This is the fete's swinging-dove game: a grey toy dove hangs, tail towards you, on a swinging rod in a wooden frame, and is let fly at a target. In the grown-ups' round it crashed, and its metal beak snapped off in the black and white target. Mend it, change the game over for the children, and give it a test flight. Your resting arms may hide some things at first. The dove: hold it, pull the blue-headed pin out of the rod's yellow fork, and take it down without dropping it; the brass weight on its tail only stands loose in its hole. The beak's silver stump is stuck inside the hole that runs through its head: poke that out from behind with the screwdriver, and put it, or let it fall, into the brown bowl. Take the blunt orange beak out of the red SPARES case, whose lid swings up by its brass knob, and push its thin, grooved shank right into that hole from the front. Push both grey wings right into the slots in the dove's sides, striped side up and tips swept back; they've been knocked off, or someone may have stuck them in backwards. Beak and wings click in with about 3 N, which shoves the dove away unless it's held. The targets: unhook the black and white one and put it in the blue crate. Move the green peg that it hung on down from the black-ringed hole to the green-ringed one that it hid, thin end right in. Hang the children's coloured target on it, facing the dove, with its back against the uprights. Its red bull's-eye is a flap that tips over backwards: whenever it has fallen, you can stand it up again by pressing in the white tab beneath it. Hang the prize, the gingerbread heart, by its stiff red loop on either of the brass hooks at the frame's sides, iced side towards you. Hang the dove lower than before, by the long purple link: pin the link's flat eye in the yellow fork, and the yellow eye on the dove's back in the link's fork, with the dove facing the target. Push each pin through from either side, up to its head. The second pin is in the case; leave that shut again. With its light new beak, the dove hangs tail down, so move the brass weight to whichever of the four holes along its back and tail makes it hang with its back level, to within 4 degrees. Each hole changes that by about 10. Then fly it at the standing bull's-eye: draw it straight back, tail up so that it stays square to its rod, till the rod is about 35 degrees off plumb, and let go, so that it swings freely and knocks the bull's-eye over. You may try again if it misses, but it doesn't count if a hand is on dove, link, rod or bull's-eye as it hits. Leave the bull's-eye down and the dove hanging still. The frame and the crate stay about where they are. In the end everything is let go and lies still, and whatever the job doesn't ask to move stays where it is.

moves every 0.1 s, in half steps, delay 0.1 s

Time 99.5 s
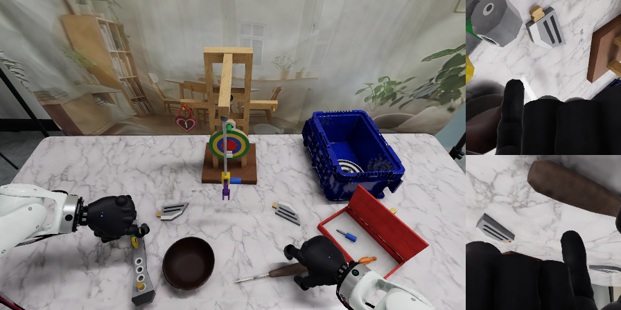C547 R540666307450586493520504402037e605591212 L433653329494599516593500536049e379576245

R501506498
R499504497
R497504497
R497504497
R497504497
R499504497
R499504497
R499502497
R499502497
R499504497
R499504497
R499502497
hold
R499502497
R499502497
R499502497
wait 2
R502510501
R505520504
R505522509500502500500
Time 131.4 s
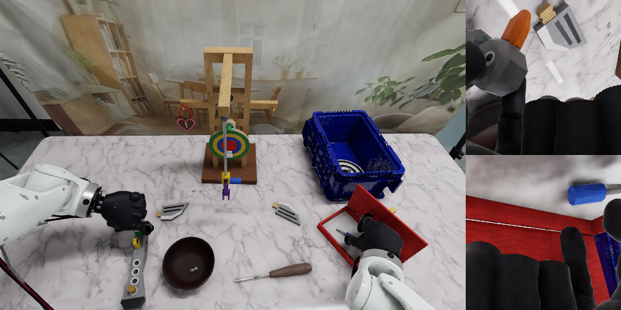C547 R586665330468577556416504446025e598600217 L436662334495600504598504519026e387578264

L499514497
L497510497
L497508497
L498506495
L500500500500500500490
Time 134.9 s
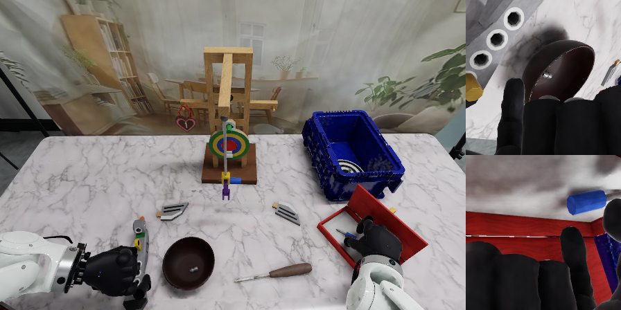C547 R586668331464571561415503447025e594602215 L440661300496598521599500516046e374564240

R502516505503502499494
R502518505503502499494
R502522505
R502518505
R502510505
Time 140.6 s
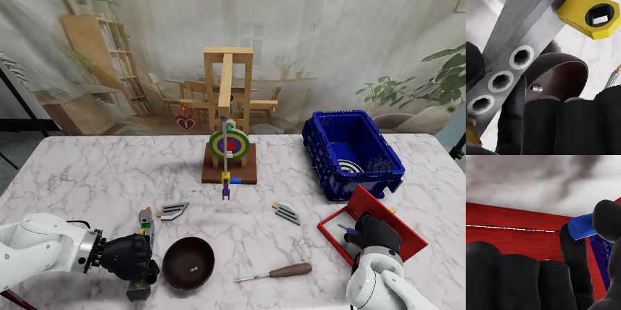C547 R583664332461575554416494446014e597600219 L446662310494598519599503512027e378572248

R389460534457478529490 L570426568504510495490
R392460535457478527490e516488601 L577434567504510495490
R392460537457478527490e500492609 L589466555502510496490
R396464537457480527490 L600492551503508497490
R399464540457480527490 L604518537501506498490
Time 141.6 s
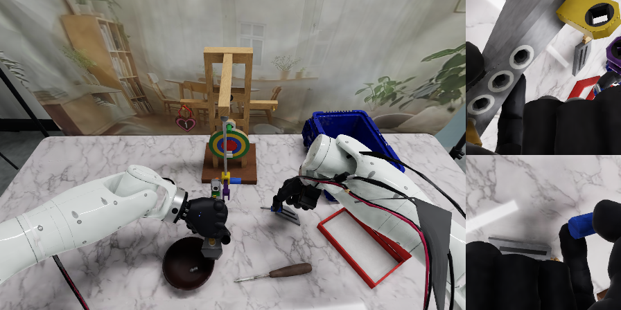C547 R528651343419549467462414466014e589591272 L490659331499598520600501499027e402588273

R423480531462486520490 L532516508
R443484525472490514490 L510504502
R476496515484496506490
R494498508
hold
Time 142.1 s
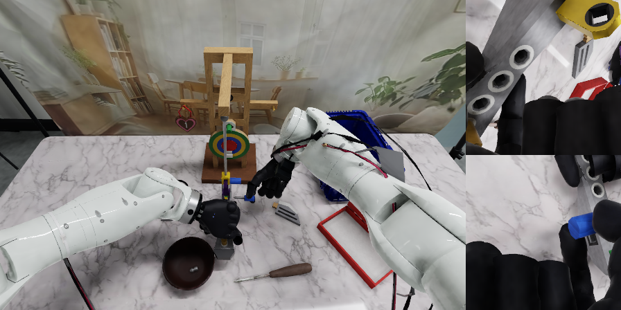C547 R512648348418526449478403487014e568584289 L496662332499598520600501499027e408590275

hold
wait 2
L502494496
L502490495502498501490
L503488493502496501490
L505488489
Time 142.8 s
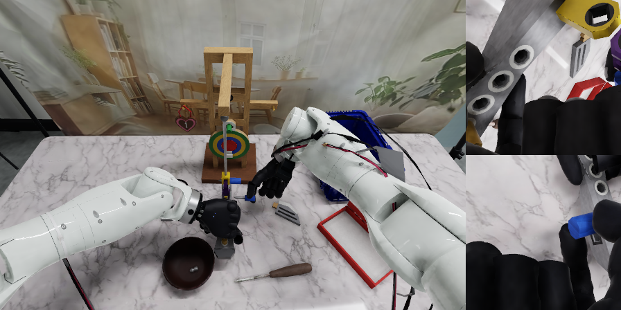C547 R512648348418526449477403487014e568584290 L496661332498598521600502500027e408590275

L504488491
L502486496
L501490498
L500488500
L500484500
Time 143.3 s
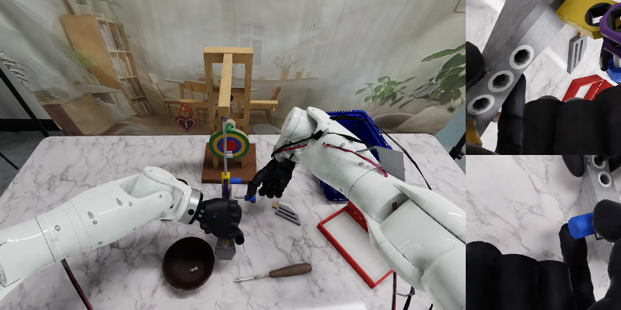C547 R512648348418526449477403487014e568584290 L496658331498598521600502501027e406590274

L499486502
L502488501
L502486501
L502486501
L499492502
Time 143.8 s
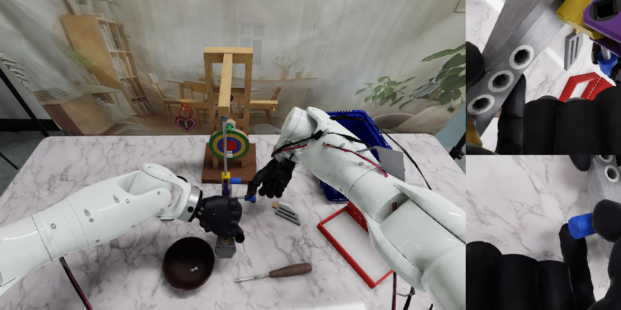C547 R512648348418526449477403487014e568584290 L496655331498598521600502501027e405589274

hold
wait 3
R496500500501502503490
R493500501501502507490
R492504499500504509490
R494506499499504508490
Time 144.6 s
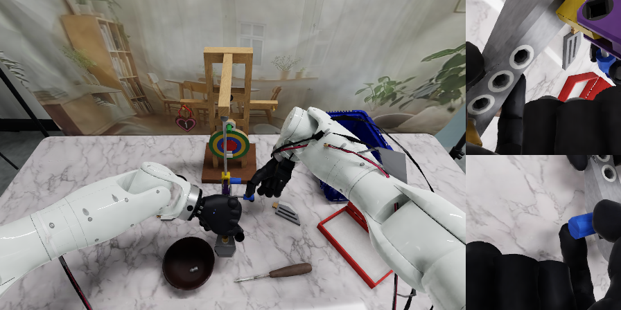C547 R511647349417524450480403487014e568584289 L496655331498598521600501501027e405589274

R490504498498502505490
R486502498
R487502499
R489502500
R487500501
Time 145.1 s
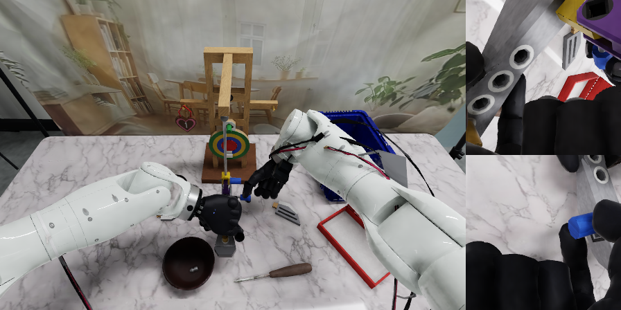C547 R509647348416521450483402488014e567585289 L496655331498598521600501501027e405589274

R488500501
R488500501
R488500501
R488500501
R490500502
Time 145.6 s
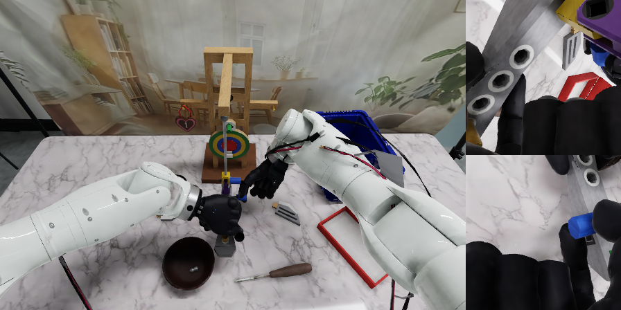C547 R506647348416521450483402488014e565585289 L496655331498598521600501501027e405589274

R488500501e500494504
R491500500
R500504500
hold
hold
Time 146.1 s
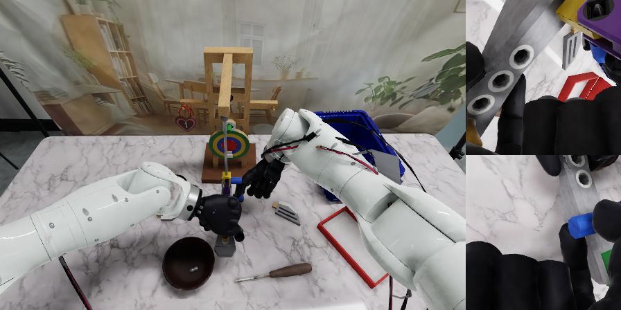C547 R504647348416521450483402488013e565584290 L496655331498598521600501501027e405589274

hold
R495502502501500498490
R491500500502500496490
R487500501501500494490
R485500500
R490502498
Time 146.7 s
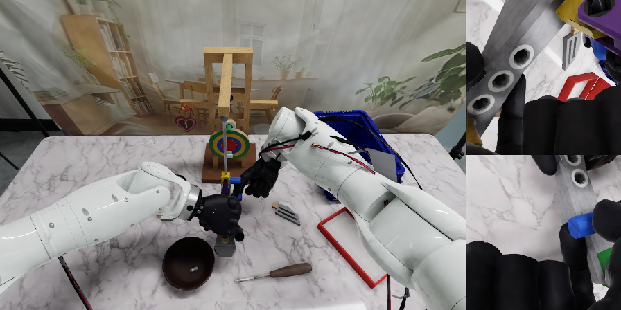C547 R502646349416523451481403487013e564584291 L496655331498598521600502501027e405589274

hold
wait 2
R497502501
R494502499
R496502498501500498509
R501502498
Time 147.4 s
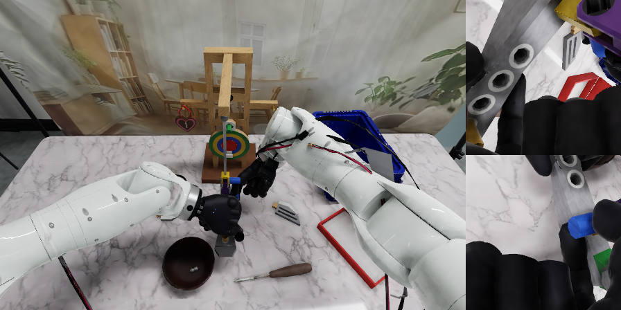C547 R501646349416524451480403487013e563584291 L496655331498598521600501501027e405589274

R503502499500500500514
R503502499499500502508
R525502498 L500502500
R547502499 L500504500502500501490
R561514501519498491500 L500506500
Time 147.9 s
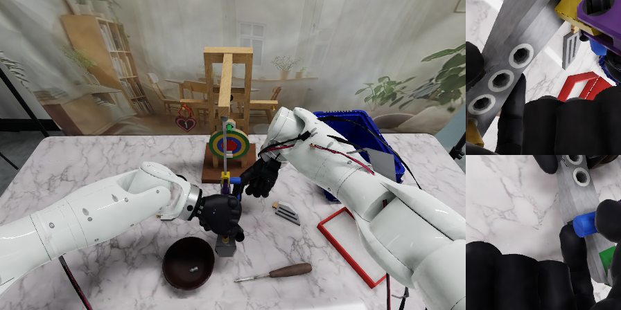C547 R505647349416524451480403487018e566584289 L496655331499598521600501501027e405589274

R561524501539494482500 L500506500
R557530495554490478515 L498506499
R555534494562490475515 L497504501
R554538491563490476522 L497504501
R554538491562488475517 L497504501
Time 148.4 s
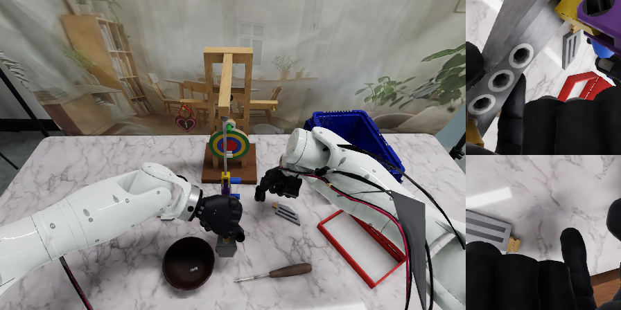C547 R522654352427559466463424446033e584590276 L497655331499598522600501501027e405589274

R555540489562488475523 L497504501
R555542489562490473518 L498504499
R557546486561490472512
R557548486558490473506
R548544486547492479500
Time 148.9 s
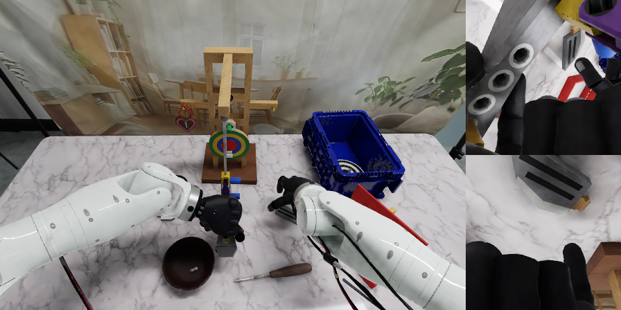C547 R538663353448585507457481412063e596596257 L497655331499598522600501501027e405589274

R539540487533496484500
R524524491515498491500
R506512492
R500500500
hold
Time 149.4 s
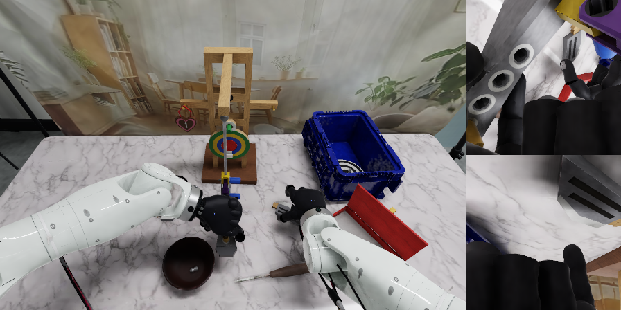C547 R544668352456587524459504409065e596599249 L497655331498598522600501501027e405589274

hold
R500510504500500500496
R501520507
R501520507
R502510505
R499508506
R499514508
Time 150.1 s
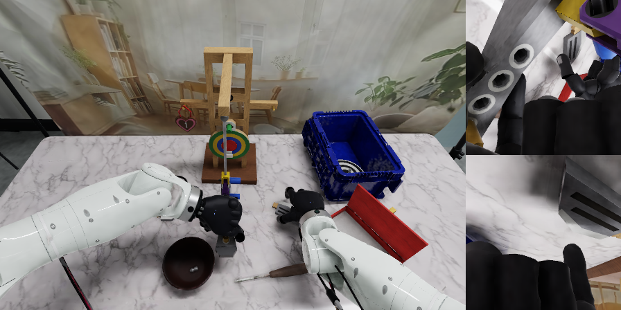C547 R544672353456587523459504409064e595601250 L497655331498598522600501501027e405589274

R499520508
R501520507
R500512504
R501506503
R500506500
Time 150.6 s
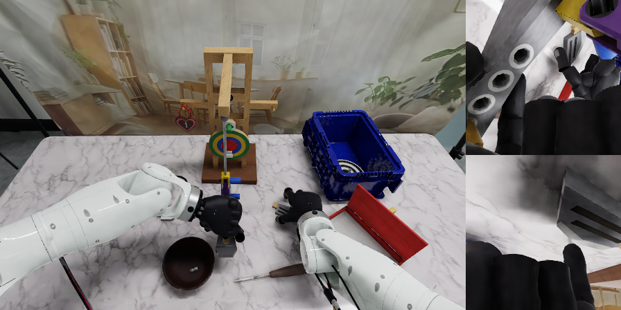C547 R544675354456586524459504409064e592602251 L497655331498598522600501501027e405589274

R501502498
R500500500
hold
hold
hold
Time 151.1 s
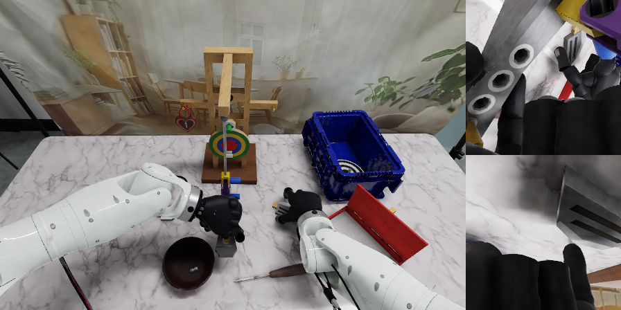C547 R544675354456586524459504409064e592602251 L496655331498598522600502501027e405589274

hold
hold
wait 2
R501498498500500500483
R502494496500498500483
R508498497498500499460
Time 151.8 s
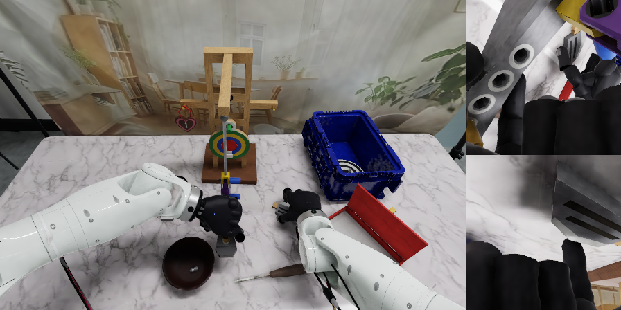C547 R543674354455586524459504409049e592602251 L496655331498598522600502501027e405589274

R505502498498500499460
R501502498500500500460
R501502498500500500460
R501502498500500500460
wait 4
R503484499
R503466499
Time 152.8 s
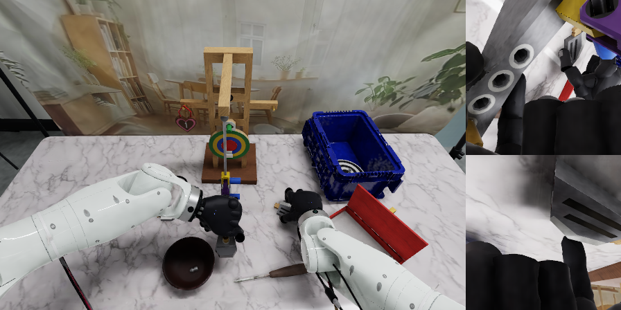C547 R544674354456587523459503409045e594601251 L496656331498598522600502501027e405589274

R487446501500496500490
R474434499502492501490
R437442494504476502490
R409458484504464502490
R398466479503460503490
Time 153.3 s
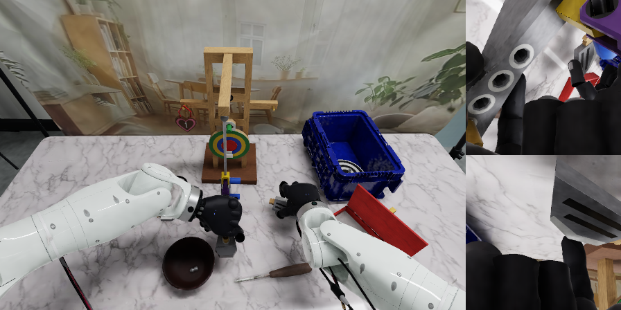C547 R536663351453587518470503405045e598597252 L496656331498598522600502501027e405589274

R400466479501460503490
R419470486502468501490
R434474490504476502490
R465486495502488501490
R487492501
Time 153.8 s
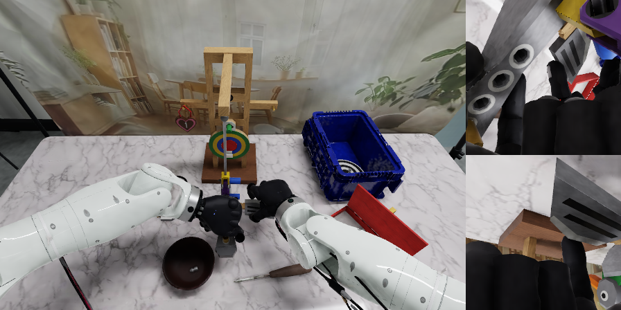C547 R516657347449586505497504400045e597596256 L496656331498598522600502501027e405589274

R497494503
R497494503
R497494503
R497494503
R497494503
R497496501
hold
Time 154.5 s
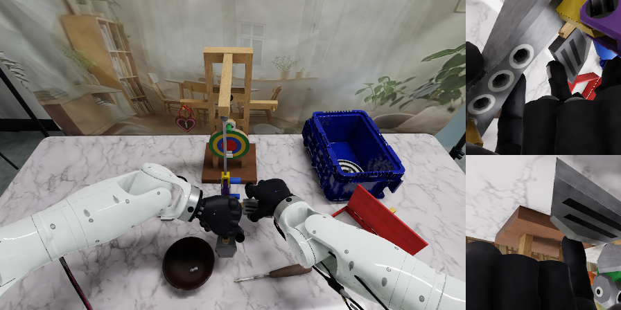C547 R516656347449586504498504400045e597596256 L496656331498598522600502501027e405589274

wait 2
R494498504
R489498504502498501490
R489498504
R489500504501498498490
R489498506
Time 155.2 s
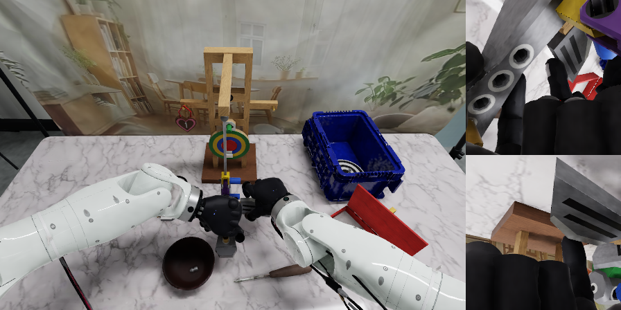C547 R513656347448586504500505400045e596596257 L496656331498598522600502501027e405589274

R491498505
R492500503
R492502503
R495500502
R497496501
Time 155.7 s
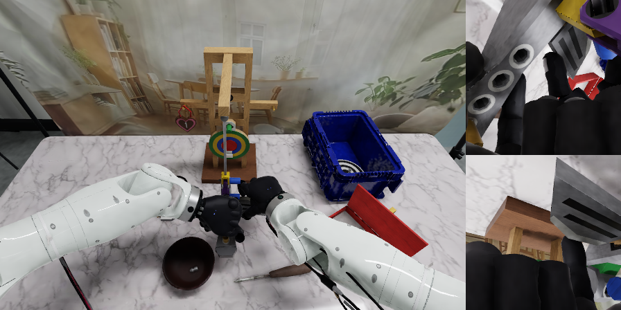C547 R510655348449586504500505400045e594597259 L496656331498598522600502501027e405589274

R498500499
R497502497
R496506498
R497508503
R496504505
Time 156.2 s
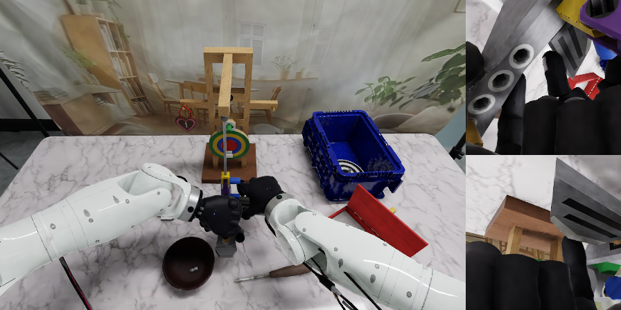C547 R510655348449586505500505400045e594597259 L496656331498598522600502501027e405589274

R498500505
R495500502
R490500498
R493500497
R490500498
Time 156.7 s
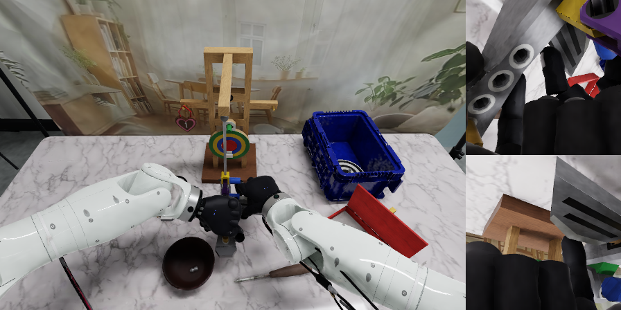C547 R508655348449586504500505400045e593598260 L496656331498598522600502501027e405589274

R485500500
R485500500
R487502499
R490502498
R493502497
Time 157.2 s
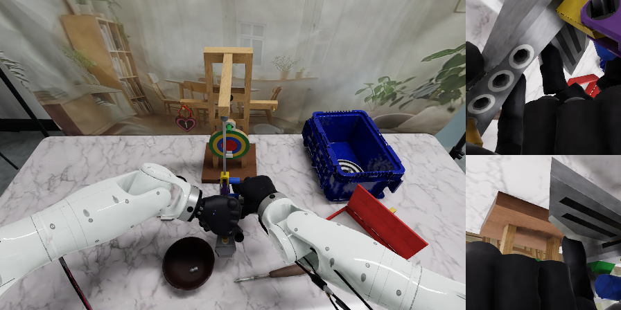C547 R506655348449586505500505400044e592598260 L496656331498598522600502501027e405589274

R500500500 L503498499
L503498499
L503498499
L503498499
L503498499
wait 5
R500500500500500500508
hold
hold
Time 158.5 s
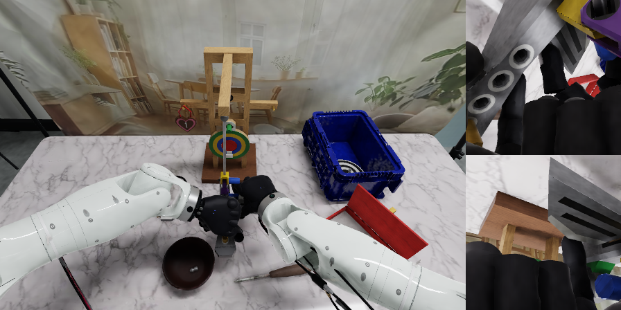C547 R506655348449586504500505400044e592598260 L496656331498598522600502501027e405589274

hold
hold
R500500500500500500518
R500500500500500500518
R500500500500502500507
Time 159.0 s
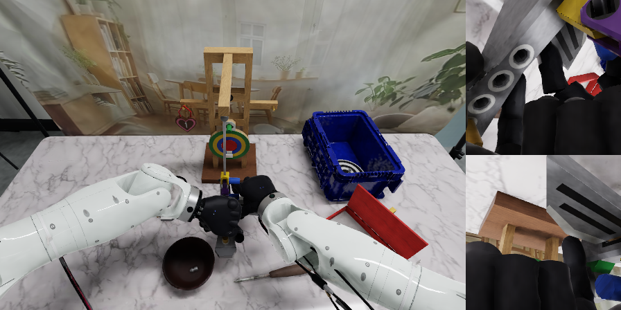C547 R506655348449586504500505400051e592598260 L496656331498598521600502501027e405589274

L498500504
L498500504
hold
R504510500
R507518499
R507516499
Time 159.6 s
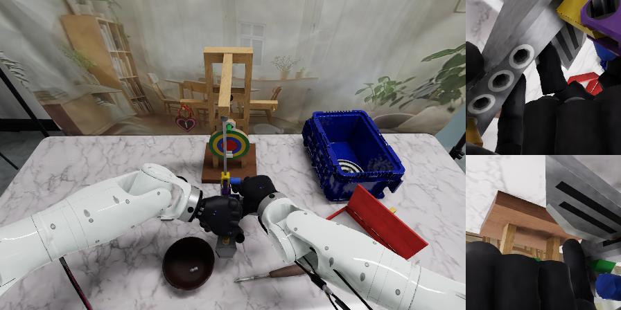C547 R506656349449586505499506400055e591598260 L496656331498598522600502501027e405589274

R503508497
hold
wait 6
R500502500500500500494
R500504500500498500494
R500504500500500500460
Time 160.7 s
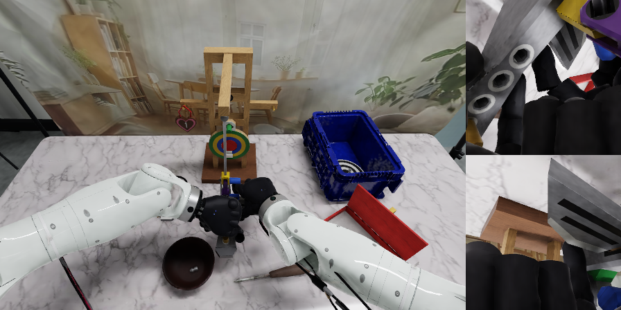C547 R507657348449586505500505400053e591599260 L496656331498598522600502501027e405589274

R500502500501500498460
R500500500501500498460
R500500500500500500460
R500500500500500500460
hold
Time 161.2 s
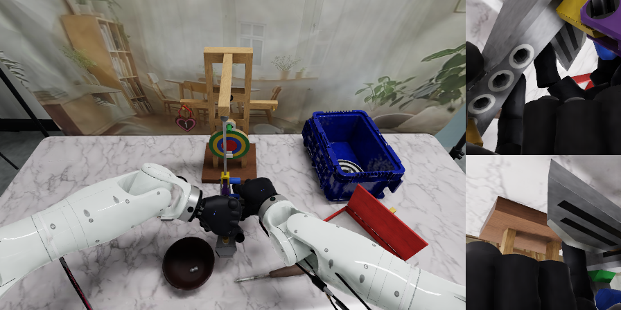C547 R507657348449586505500506400046e591599260 L496656331498598522600502501027e405589274

hold
hold
hold
L500500500500502500509
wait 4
L500500500500500500520
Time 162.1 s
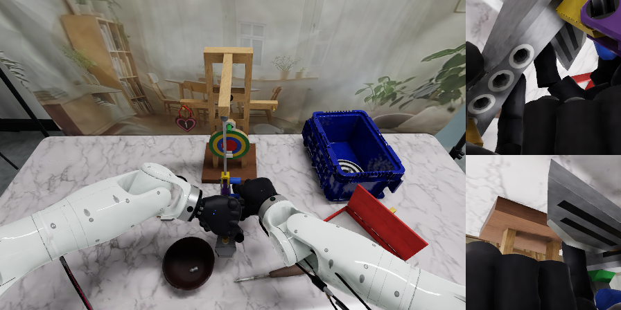C547 R507657348449586505500506400046e591599260 L496656331498598522600502500027e405589274

L500498500500500500520
L500478485500500500516
L501456472500500500509
L486444478500480500505
L468444488498460499500
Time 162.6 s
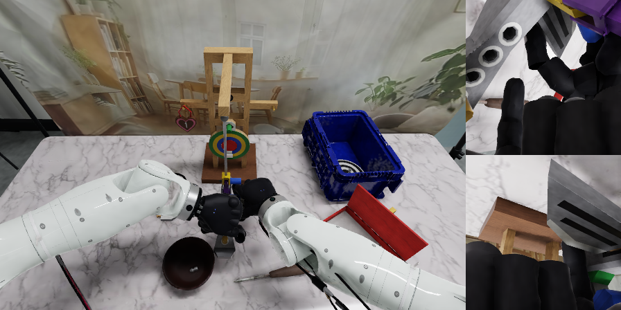C547 R507658348449586505500506400046e591599260 L496649329498597522600502504046e402588272

L452458500499442497500
L444470512499432497500
L441484515497428497507
L444492519499428497507
L444508517496428498507
